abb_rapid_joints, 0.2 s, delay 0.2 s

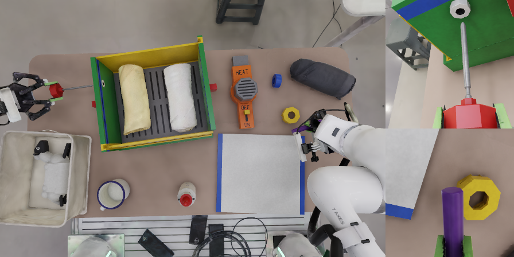R joints -15 -16 19 -146 11 145 -113, 492 -374 105, 24 6 -97, 91 33 25, 17. L joints 14 8 4 -119 -64 117 147, 612 415 150, 34 -73 -60, -92 -12 -37, 43. Camera 451 -5 845, 6 1 -100, -2 -100 -1
T_ROB_R: MoveAbsJ [-15.4,-16.0,18.7,-146.0,11.2,145.3,-112.9], vmax, fine, tool0;
T_ROB_R: g_MoveTo 16.9;
T_ROB_L: MoveAbsJ [13.9,7.8,3.7,-119.0,-63.6,116.7,147.3], vmax, fine, tool0;
T_ROB_L: g_MoveTo 42.6;

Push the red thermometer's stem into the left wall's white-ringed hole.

T_ROB_R: MoveAbsJ [-17.3,-14.7,15.8,-148.1,9.2,149.1,-108.1], vmax, fine, tool0;
T_ROB_R: g_MoveTo 0.2;
T_ROB_L: MoveAbsJ [14.0,7.8,3.6,-119.0,-63.6,116.8,147.3], vmax, fine, tool0;
T_ROB_L: g_MoveTo 3.3;
